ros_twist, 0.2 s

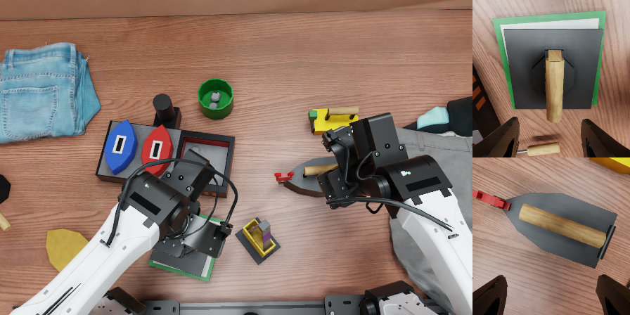R 247 -173 149, 30 14 -94, 43 -90 0, 67. L 157 139 124, 0 1 -100, -94 35 0, 48. Camera 25 31 893, 34 -1 -94, -3 -100 0

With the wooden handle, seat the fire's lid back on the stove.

right_twist: {linear: {x: 0.000, y: 0.000, z: 0.000}, angular: {x: 0.00, y: 0.00, z: 0.00}}
right_gripper: {position: 0.068}
left_twist: {linear: {x: -0.002, y: 0.001, z: -0.099}, angular: {x: 0.00, y: 0.00, z: 0.05}}
left_gripper: {position: 0.049}
